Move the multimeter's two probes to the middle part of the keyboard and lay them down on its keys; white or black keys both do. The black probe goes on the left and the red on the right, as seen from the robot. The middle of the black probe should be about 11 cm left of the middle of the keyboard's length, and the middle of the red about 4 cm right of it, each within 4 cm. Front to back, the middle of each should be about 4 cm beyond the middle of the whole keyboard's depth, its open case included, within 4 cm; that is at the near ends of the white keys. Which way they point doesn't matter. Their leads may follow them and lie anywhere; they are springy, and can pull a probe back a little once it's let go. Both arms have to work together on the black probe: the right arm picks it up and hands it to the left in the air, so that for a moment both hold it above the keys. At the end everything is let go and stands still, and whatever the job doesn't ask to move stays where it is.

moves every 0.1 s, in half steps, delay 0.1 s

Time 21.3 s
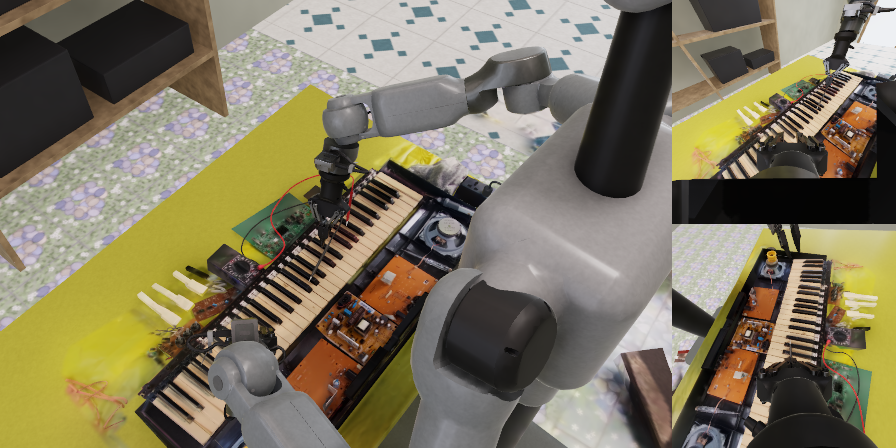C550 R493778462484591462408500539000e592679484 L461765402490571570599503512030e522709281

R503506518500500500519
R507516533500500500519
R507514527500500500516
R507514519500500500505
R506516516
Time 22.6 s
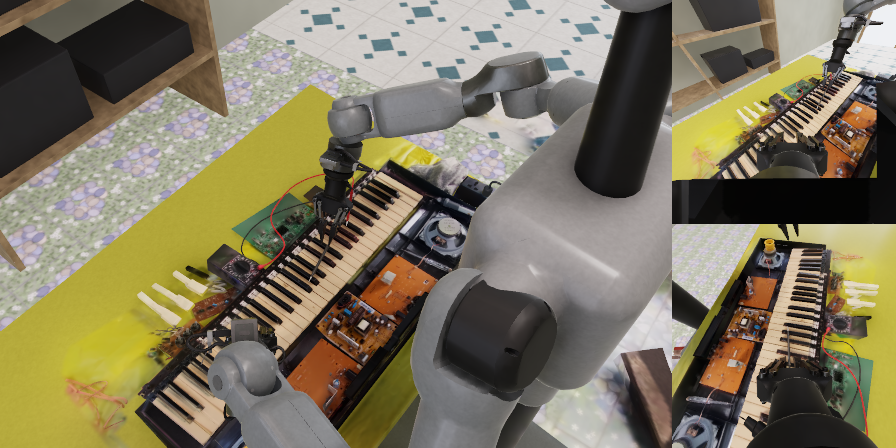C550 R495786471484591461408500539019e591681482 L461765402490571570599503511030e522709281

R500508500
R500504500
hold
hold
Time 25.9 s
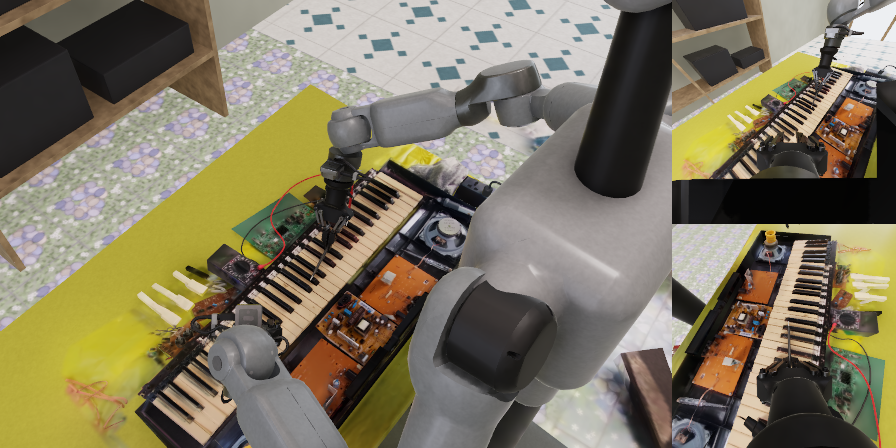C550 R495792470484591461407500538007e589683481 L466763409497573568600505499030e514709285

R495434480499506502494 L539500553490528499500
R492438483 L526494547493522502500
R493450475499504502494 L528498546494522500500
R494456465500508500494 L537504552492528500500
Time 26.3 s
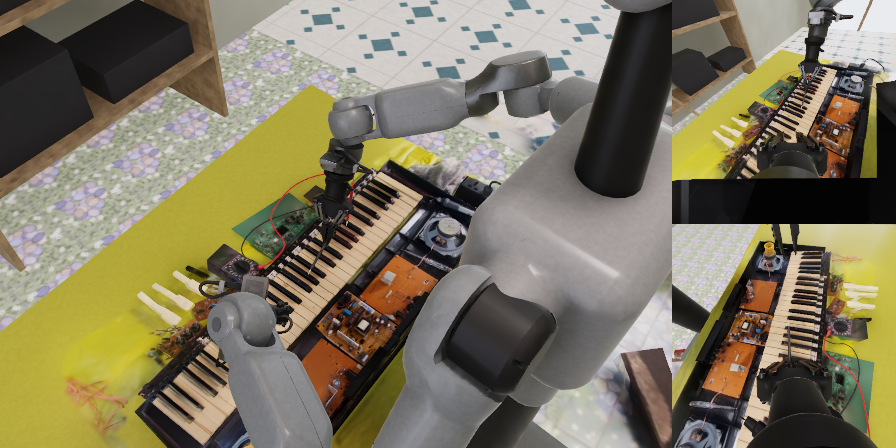C550 R496783467483591462409501542007e594681484 L473764418509577563598503482030e503709293

R491462466499506504494 L526500545493522502500
R492472464499506504494 L527504543493522502500
R495480461498506501494 L531506544492524500500
R495482453498504501494 L530502546494522500500
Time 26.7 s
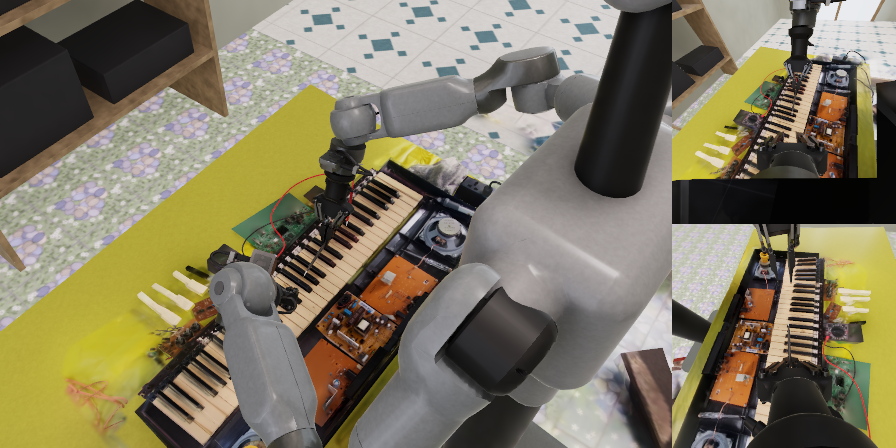C550 R494778460481591463411500546007e597680485 L479764427519581556594502465030e495708302

R495486474 L516502525498512501500e493508538
R497490476498502501494 L515506521498510499500e501510532
R496494478498504501494 L515508521496510499500
R495494474 L514506523496512499500
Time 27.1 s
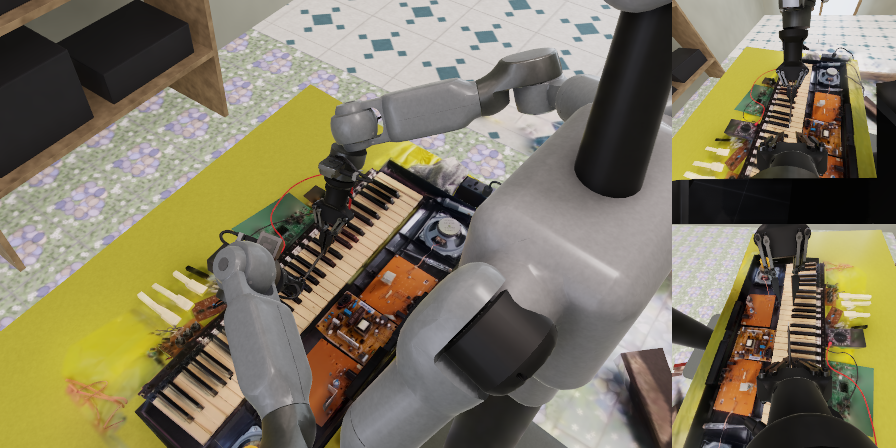C550 R494776455480591463413500549007e598681484 L482765432523582552590502457030e492709310

R496494478500502500494 L511502520498510499500
R494494484 L508504515498508501500
R495494482499502502494 L509504513498506501500e504508522
R495496482 L511502514498506499500e506510523
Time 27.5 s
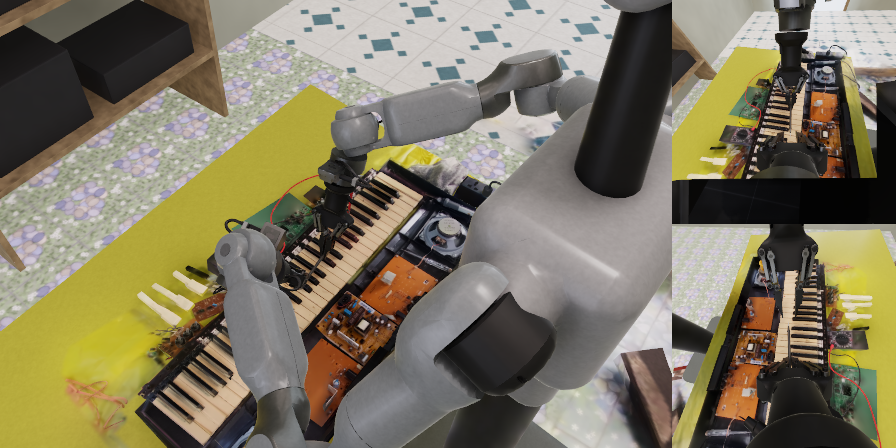C550 R494776452479591464414500550007e598681484 L484766435526584548587501451030e490709315

R497494482 L510502515501506498500
R496494486 L505502512500506500500
R495494490 L504502507
R495494494 L503500505
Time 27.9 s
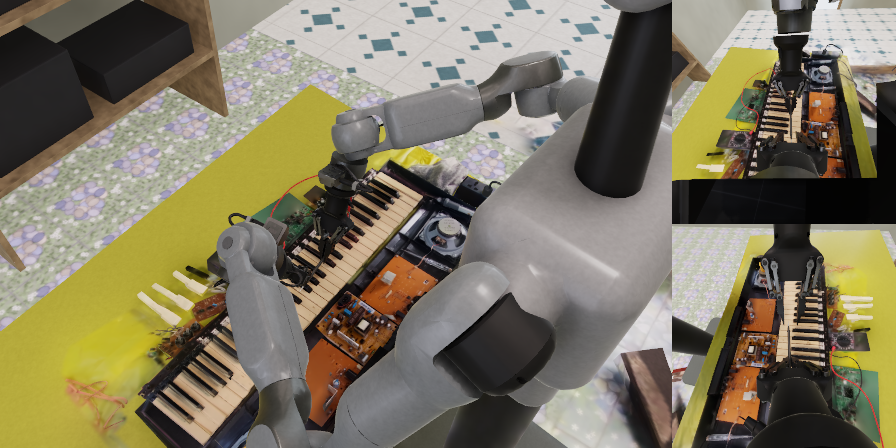C550 R494776450479591464414500551007e598682484 L486767437528584547586500448030e490710318

R495494494
R495494494
R495494494
R497496497
R497498497
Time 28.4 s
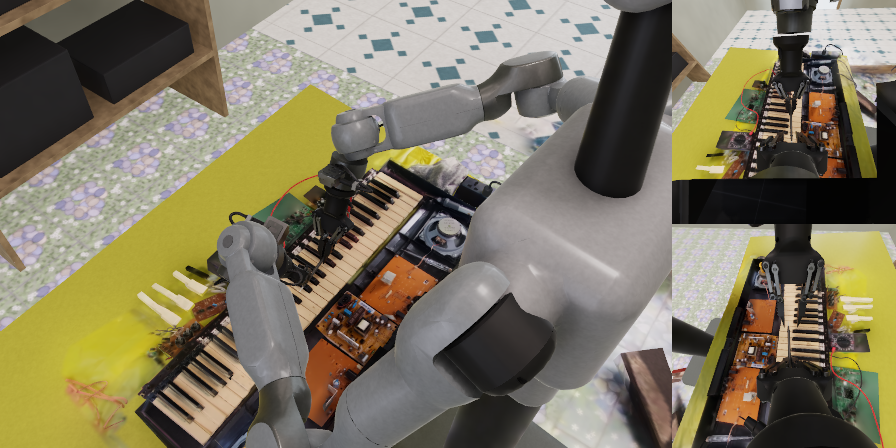C550 R494776450479591464414500551007e598682484 L486767437528584547586500448030e490710319

hold
hold
hold
hold
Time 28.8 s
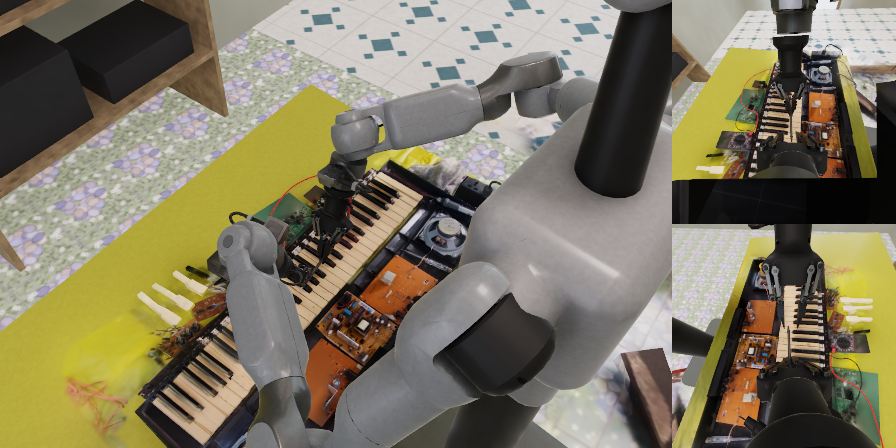C550 R493776449479591464414500550007e598682484 L486767437528584547586500448030e491710319

L508514507
L514526515
L519530514
L511520505
L505516504
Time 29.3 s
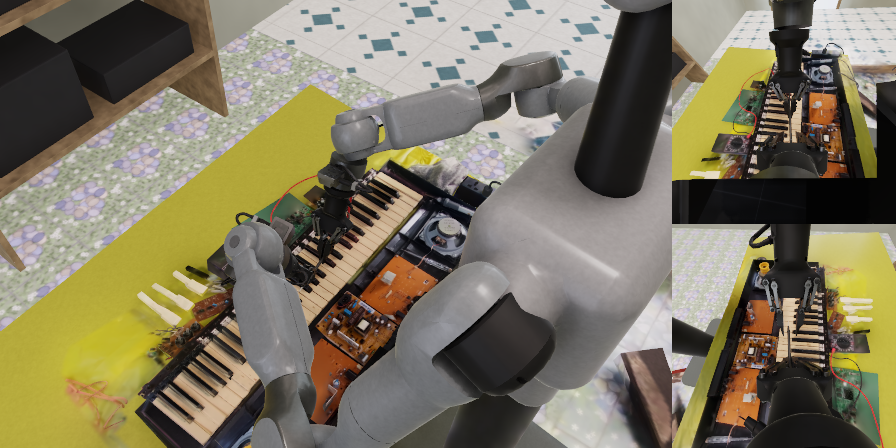C550 R493776449479591464414500550007e598682484 L488771440528584547585500448030e492712321

L504516507
L507518506e519514512
L507516506e520514510
L507514504
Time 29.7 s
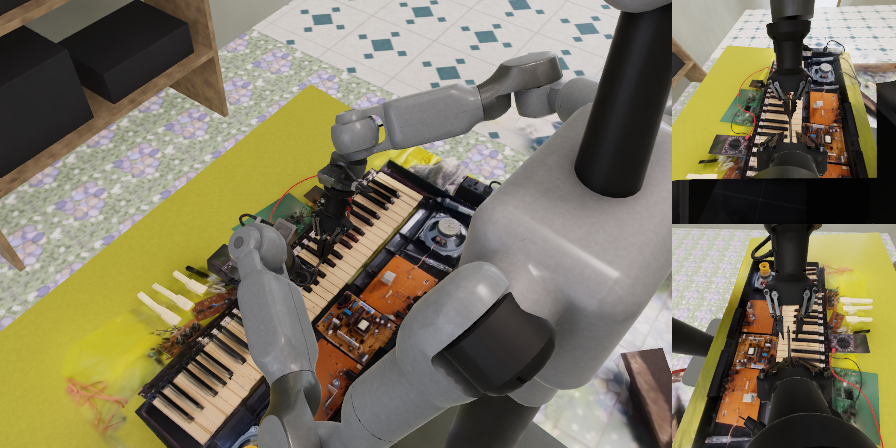C550 R493776449479591464414500550007e598682484 L489774441528584547585501448030e494713323

L505514506
L505514506
L504510501500500500470
L501506498500500500470
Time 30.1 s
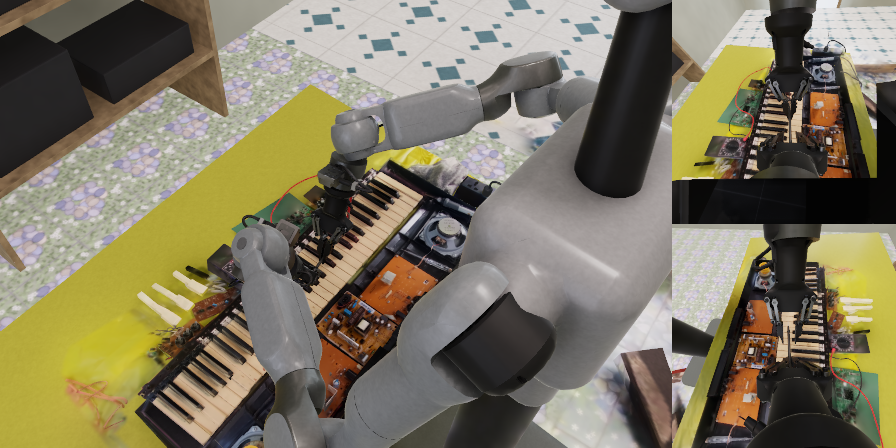C550 R493776449479591464414500550007e598682484 L490775442528584547585501448019e496714324

L501502498500498500481
L501502498498498499494
L501502498498498499494
L501502498500500500494
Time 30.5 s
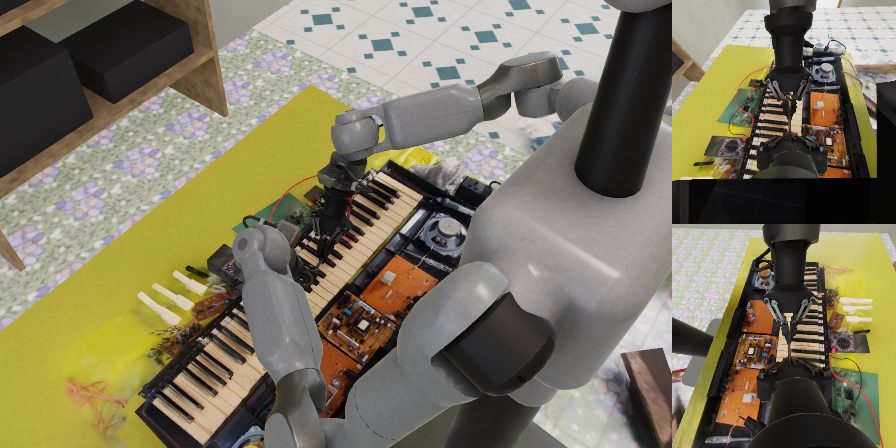C550 R493776449479591464414500550007e598682484 L490776442528584547586501448007e496714324

hold
hold
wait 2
R499500502500502500515
R499500502500502500515
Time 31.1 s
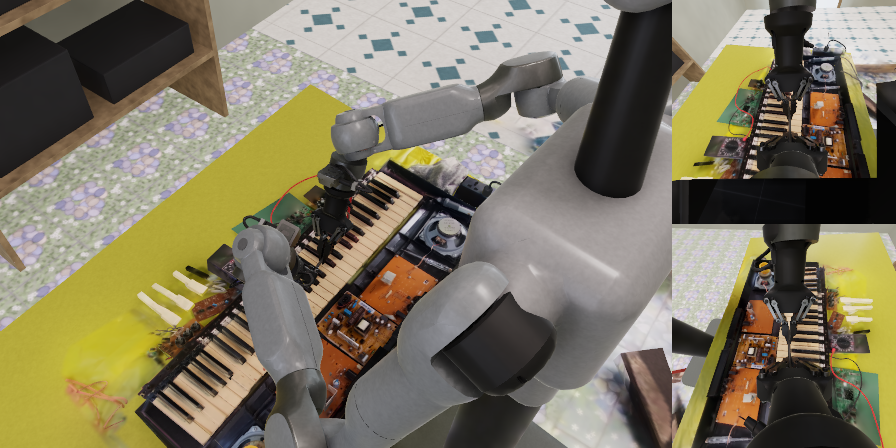C550 R493776449479591464414500551008e598682484 L490776442528584547586501448007e496714324

R499498502500502500512
hold
hold
hold
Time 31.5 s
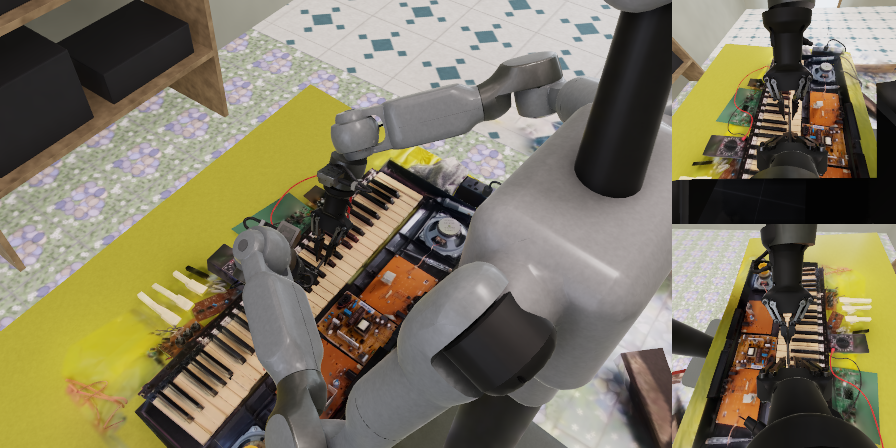C550 R493775450478591464414500551020e599681484 L491776442528584547586500448007e496714324

hold
R508482515
R514464529
R519462556502492501500 L490500491
R520470568504484499500 L483502478
R523478580509484496500 L481504472
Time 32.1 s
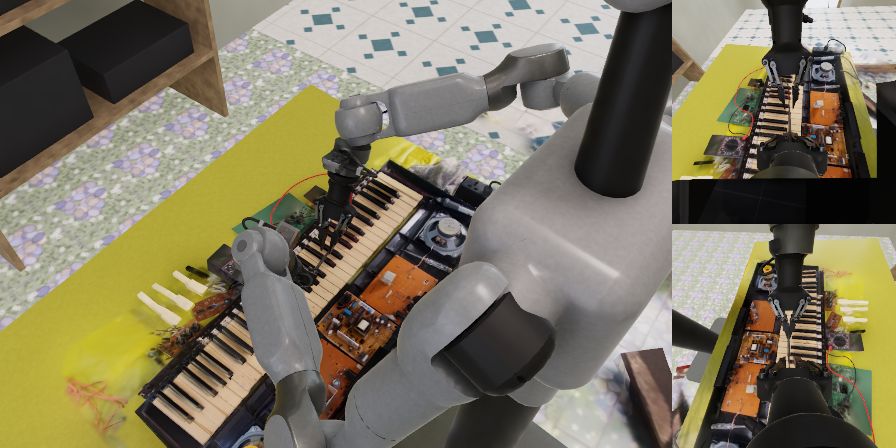C550 R497769457481591462411500546020e601678486 L488776440527584547586501448007e496714323

R514488552507490498500 L493504481e511506491
R514496552507490498500 L489506472498504499494e506502487
R521504562507484498500 L480508461501508498494
R523504580507482498500 L468514447500510500494
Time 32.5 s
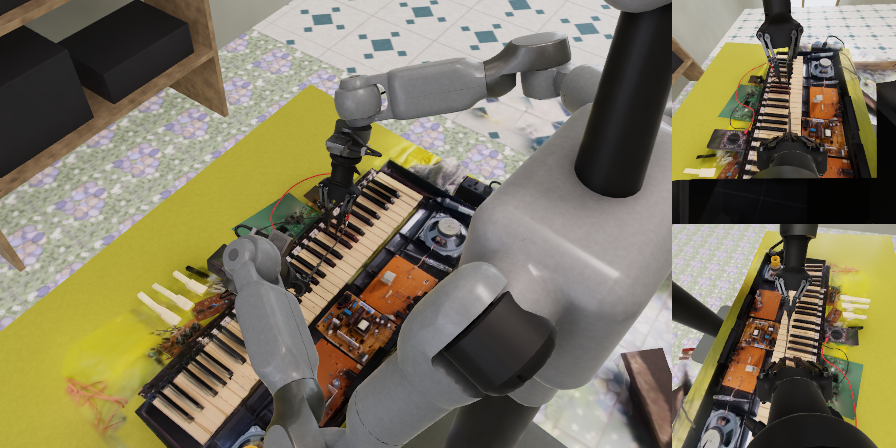C550 R500767468485592465407499536020e600673488 L485777435529584547584501446007e496713320

R515502554505490497500 L479512465498506499494
R514510552506492495500e486476506 L485516466499506498494
R517516557505484497500e477476506 L480520461501510498494
R521518577509482496500 L468526447498508499494
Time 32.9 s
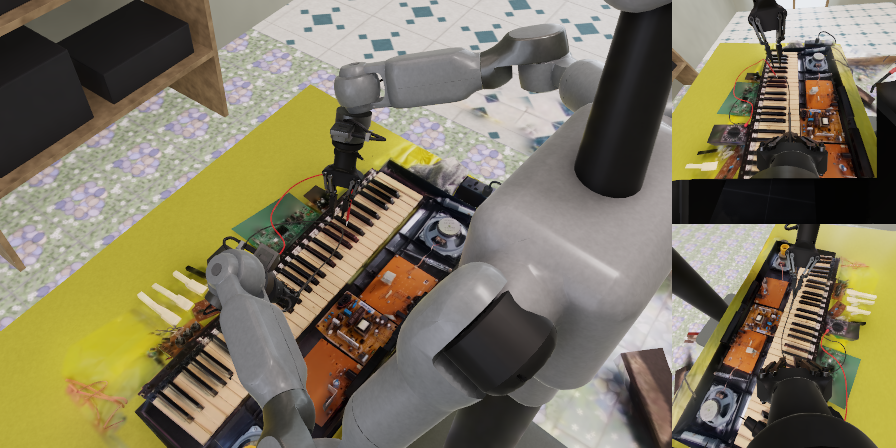C550 R503769479490593466404499527020e598670489 L480779427532583545580502440007e493711315

R514510552507490498500 L483518466
R510518545505490497500 L486526469498506499494e481484486
R514528552505484497500 L485534466499510498494e479482488
R518534559507486496500 L474540461496508499494
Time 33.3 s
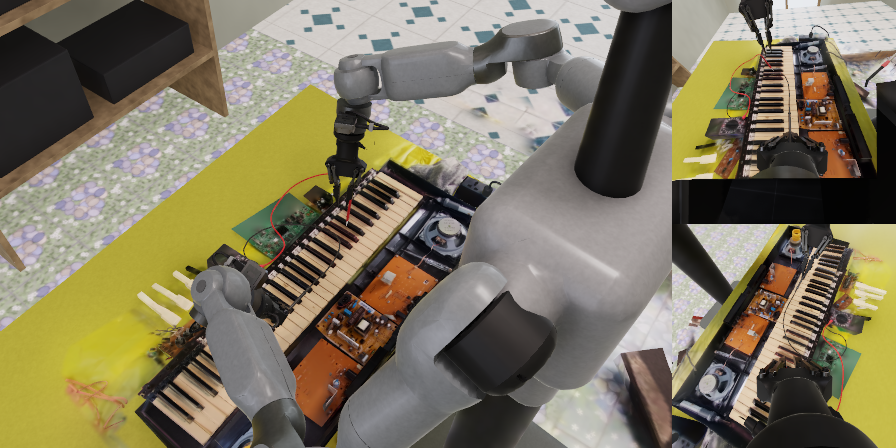C550 R506773490494595469401499517020e594668489 L476784420534584543577501436007e491709312

R512524543506490495500e471488498 L484528475498506499494
R508524529503496497500e474488497 L493528481
R503524526 L495530488
R506524521 L497530489
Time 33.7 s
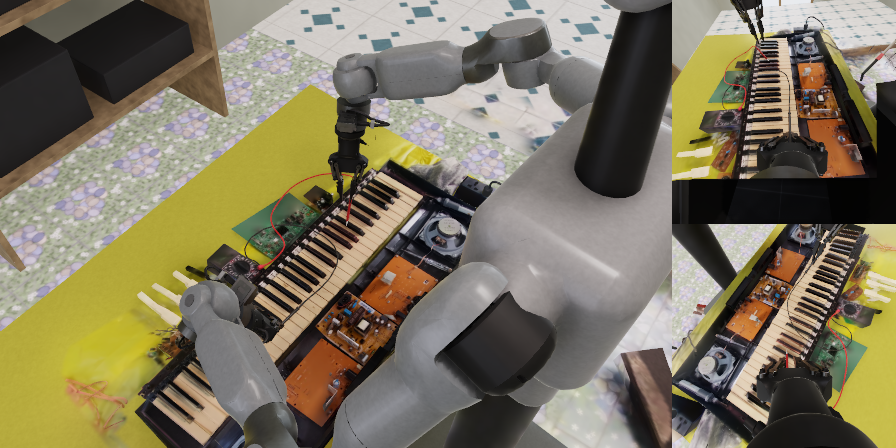C550 R508778497496596471401500513020e590668488 L473790417536584542575501434007e489708312

R506522514 L498524491
R505518512 L500520492e495496496
R504514509 L502516494e493494496
R503514505 L500512494
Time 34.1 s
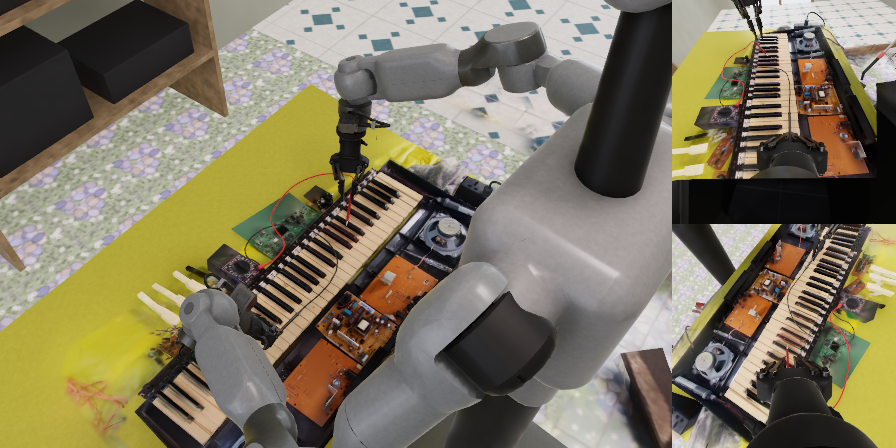C550 R508781499496595471401500513020e588669487 L473793416536584541575500434007e489708312

R503516503 L499512498
R503518503e486496498 L501514498
R503518503e486494498 L501514498
R503510505 L501508498
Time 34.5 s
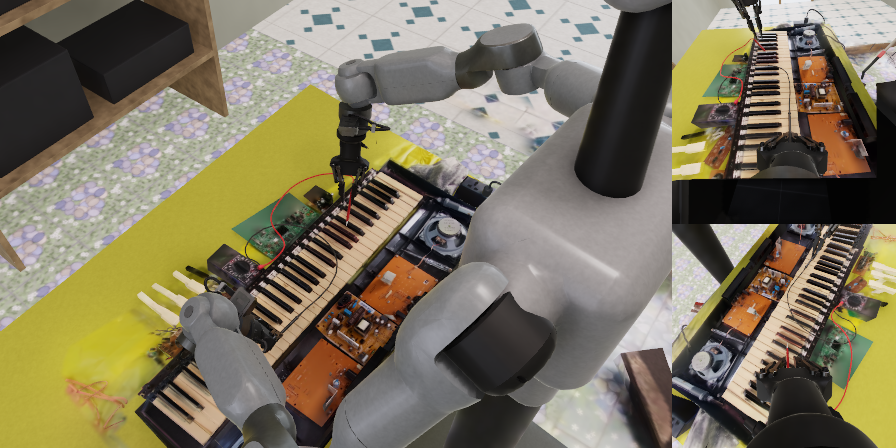C550 R509784499496595471401500513020e586669486 L473796415536584541575500434007e489708312

R501502504 L500504500
hold
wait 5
L501502498500500500514
L501502498500500500512
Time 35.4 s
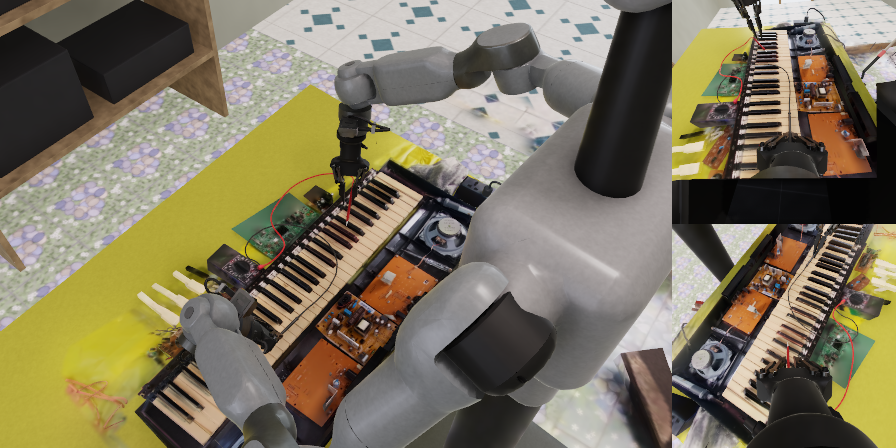C550 R509784500497596471401500513020e585669486 L473796416536584541575500434008e489708313

L501500498500500500510
hold
hold
hold
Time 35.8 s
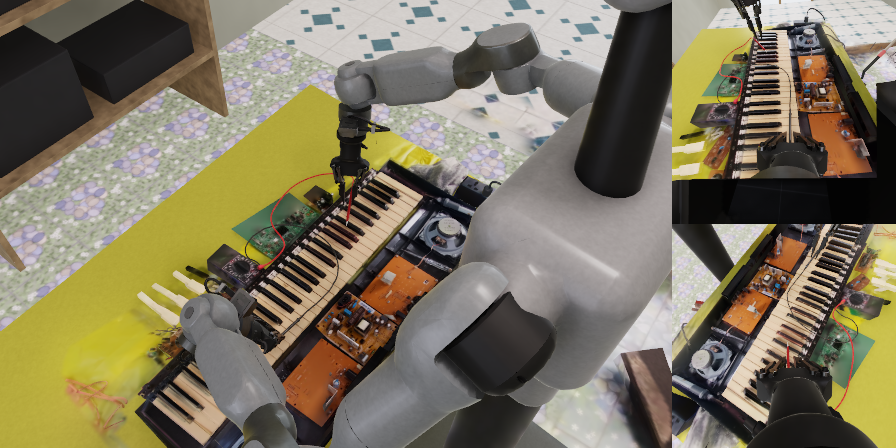C550 R509784500497596471401500513020e585669486 L473796416536584541575501434018e489707312

hold
R501512496 L496474493
R502524492 L489448486
R505528491500498500500 L478434481502500501527
R506526493 L475434478502500501527
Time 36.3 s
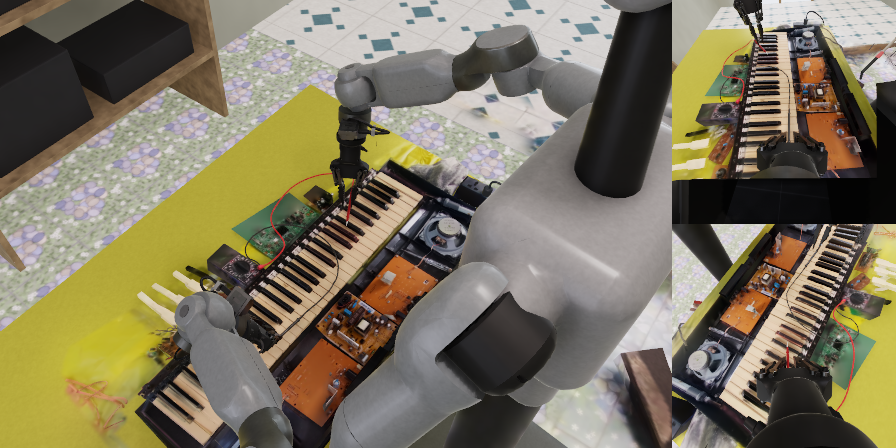C550 R509787499496596471401500512020e585670486 L471788413536584541575500434025e487705308

R503522497 L473438471500500500519
R503516497 L482456482502500501505
R503514497 L484464485e480472477
R502512499 L487466482e478468477
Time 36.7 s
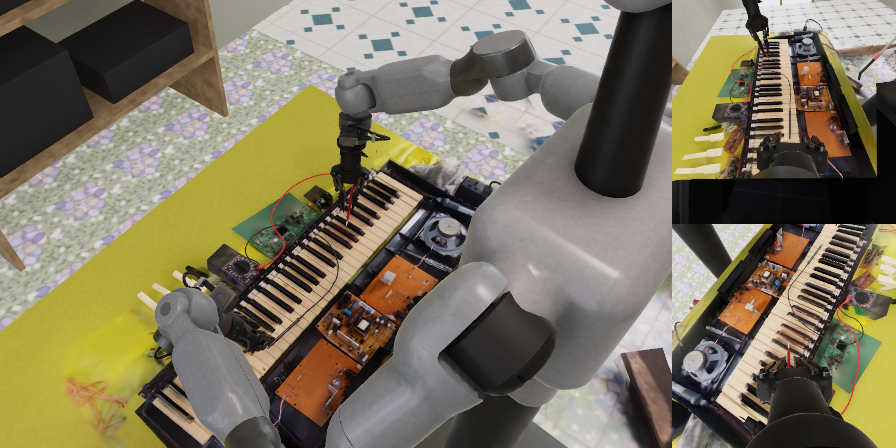C550 R509789498496596471401500512020e584672485 L467780408535584542576500435044e485701303

R504512499 L478466481
R502512501 L486470490
R502510501 L490476493
R502508499 L489480495
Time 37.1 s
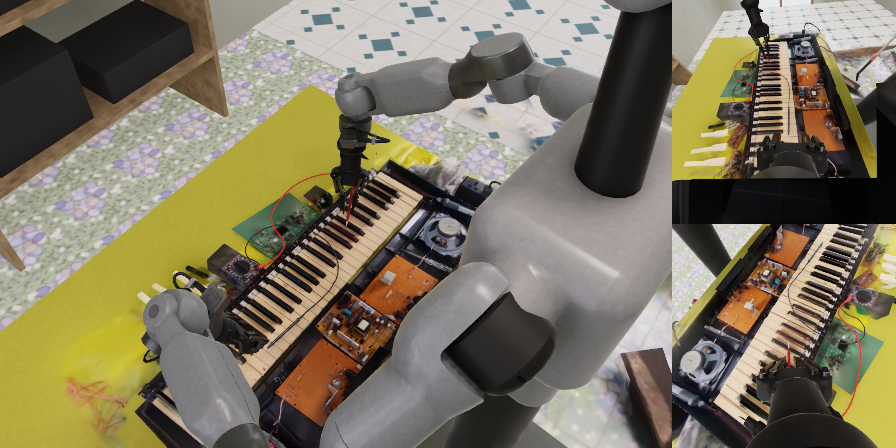C550 R509791498496596471401500512020e583673484 L463774404535584541576500435045e482696299

R502508499 L491482495e481476492
R504508501 L493482496e479474492
R504506501 L491486495
R502510501 L498492501
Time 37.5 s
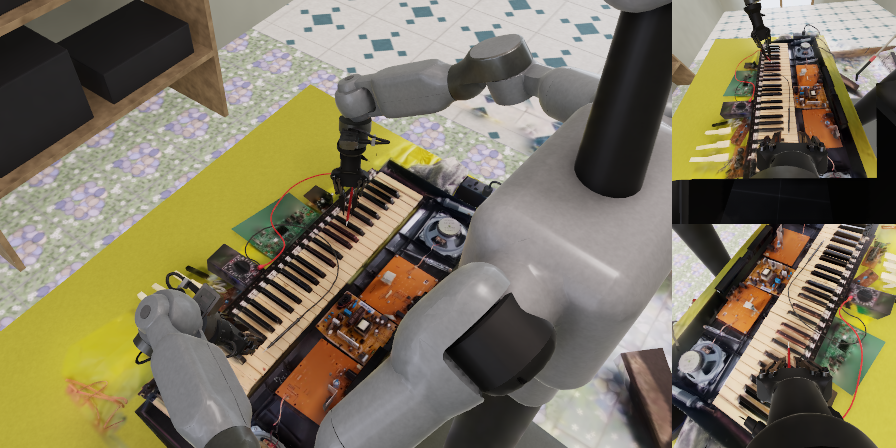C550 R509792498496596471401500512020e582673483 L462772402535584542576501435045e480693297

R502516501 L499494504
R502514499 L501494504
R502508499 L501496504e491492502
R502504499 Le494492500
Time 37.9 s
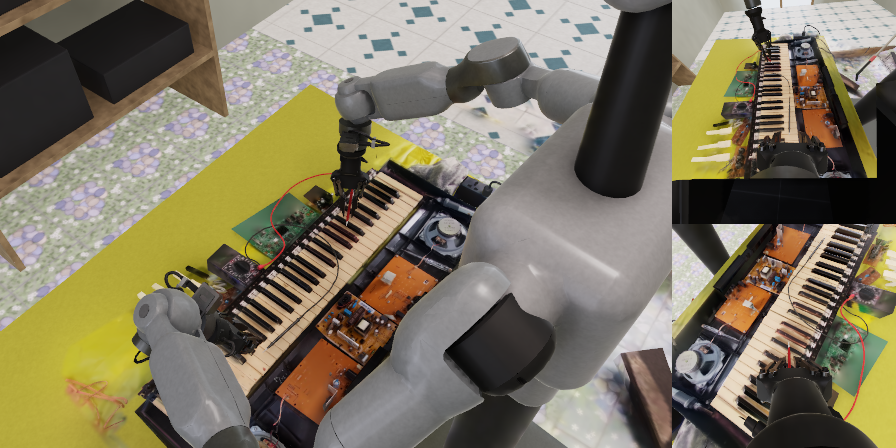C550 R509794498496596471401500512020e582674483 L462771403536584542576501434045e479692297

R502502501
R504502501
R504502501
R502502499
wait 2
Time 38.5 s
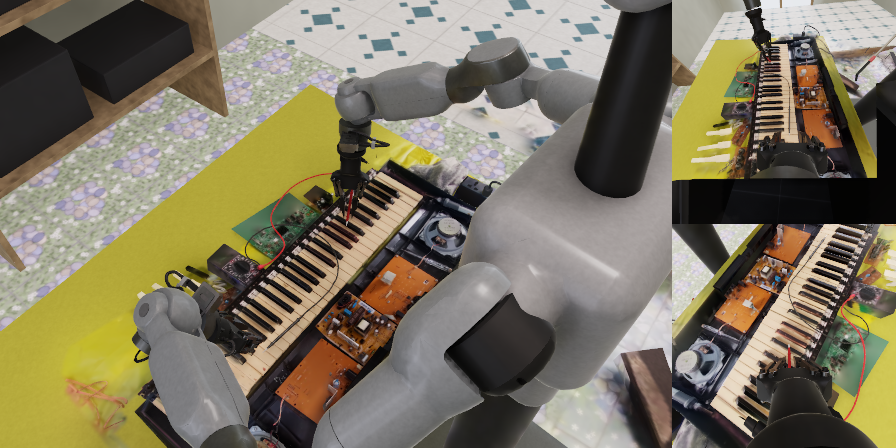C550 R509794498497596471401500512020e582674483 L462771403535584542575501434045e479692297

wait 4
R500502500
R500504500
R500504500500500500480
R500504500500500500480
R502502501500500500488
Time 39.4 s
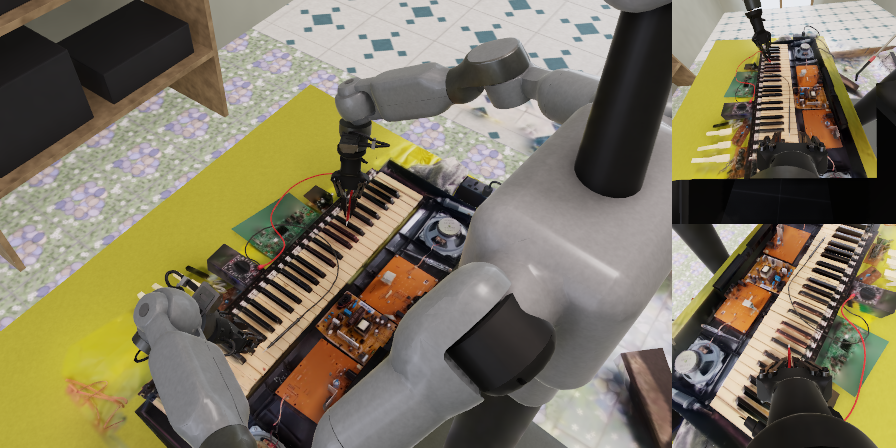C550 R509794498496596471401500512007e582674483 L462771403535584542575501434045e479692297

R500502500500500500493
R500502500500500500493
R500502500500500500493
R499486496
R498472493
R490454470500506500493
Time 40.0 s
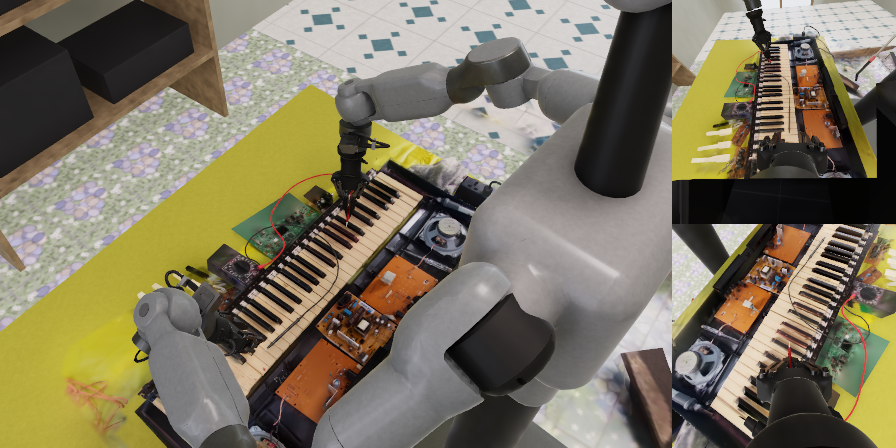C550 R509793497497596471401500512007e584673484 L462771403535584542575501434045e479692297

R481442451499516502493
R474450432497518503493
R474464432498520501493
R479476442498516501493
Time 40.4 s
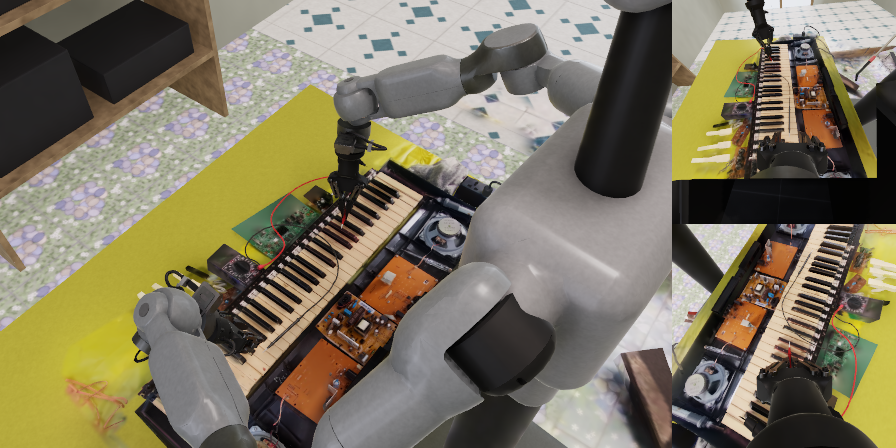C550 R506785487494596472404501526007e590670487 L462771403535584542575501434045e479692297

R477482437499514504493
R477488435499520502493
R482492434498516501493
R479496436498514501493
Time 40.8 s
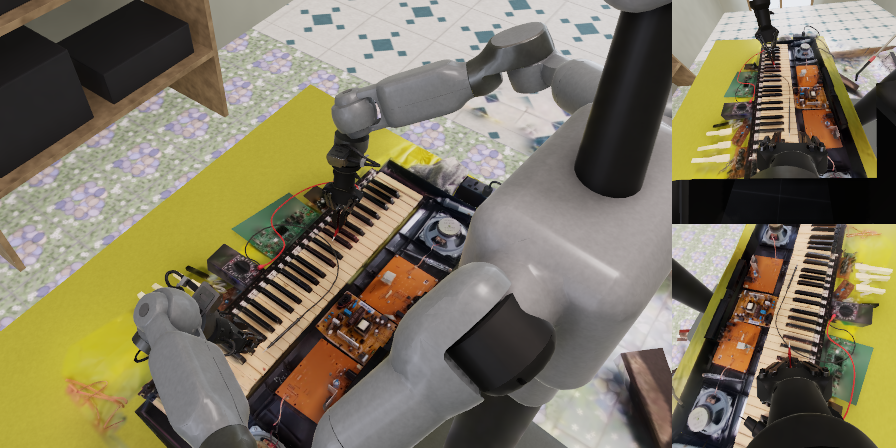C550 R502784475489596473407500538007e593670488 L462771403535584542575501434045e479692297

R478498433498518501493
R478498433498516501493
R479504429498516501493
R475510428498518501493
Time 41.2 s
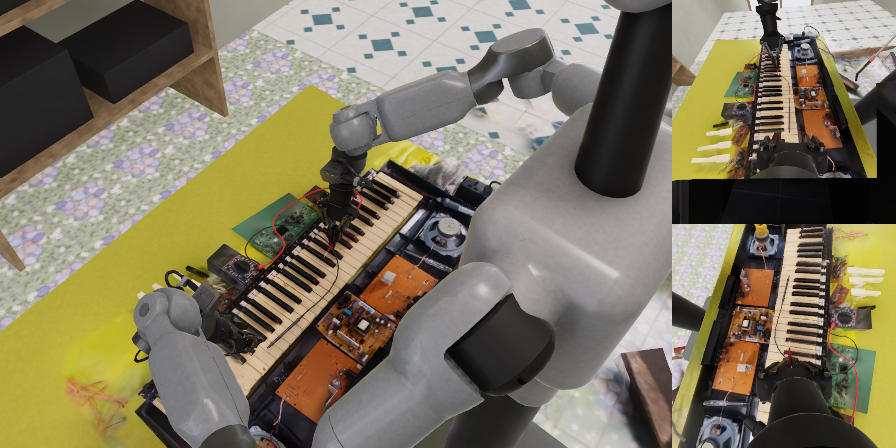C550 R498785464486596476414500550007e593674487 L462771403535584542575501434045e479692297

R479510429498514501493
R480514434498516501493
R481518438498518501493
R482520439498514501493
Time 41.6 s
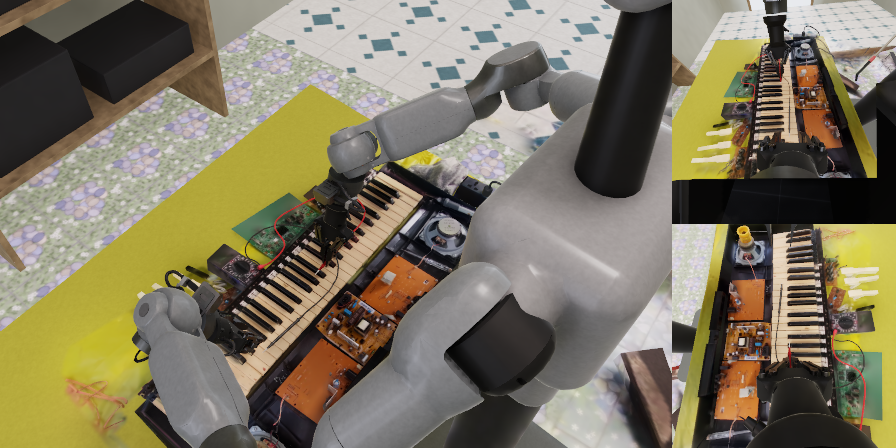C550 R494789453482596478421499561007e592679484 L462771403535584542575501434045e479692297

R488512457498508501493
R491512468
R490516478
R492518479
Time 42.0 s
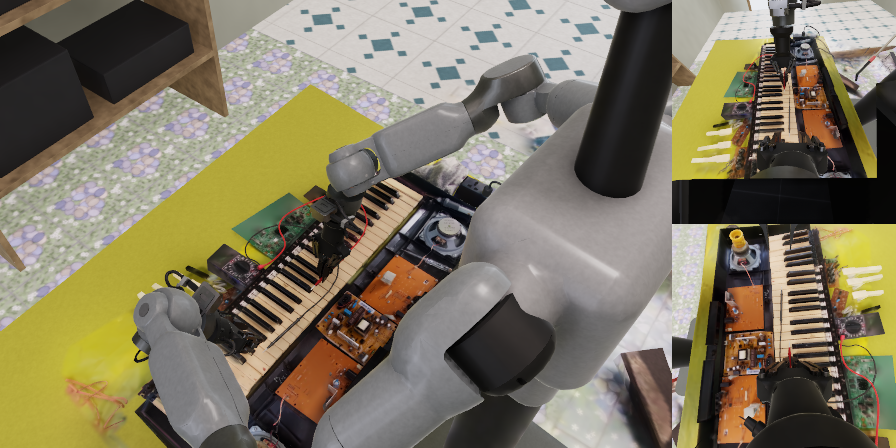C550 R493792447481596478423500564007e590683481 L462771403535584542575501434045e479692297

R492514483
R493512488e486496498
R494508492e485490500
R497506497
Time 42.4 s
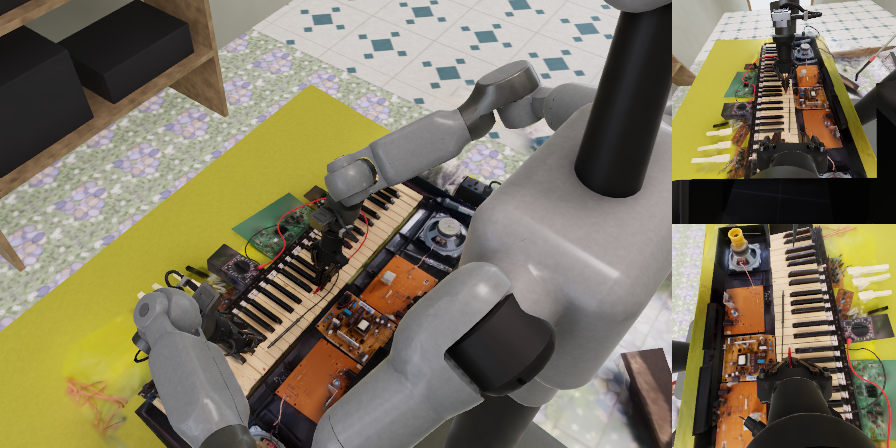C550 R492796444481596478423500564007e588684480 L462771403535584542575501434045e479692297

R496508499
R497510497
R499510496
R499504496
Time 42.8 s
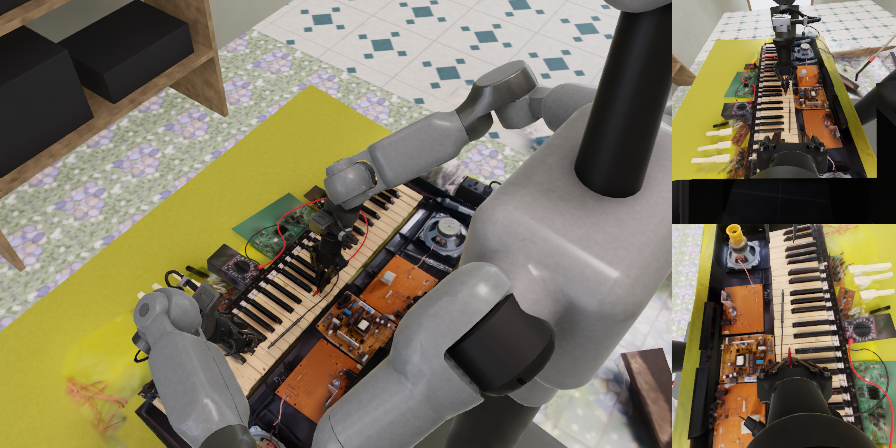C550 R492797444481596478423499564007e587684480 L462771403535584542575501434045e479692297

Re493492502
Re493492502
hold
R499500498498500499514
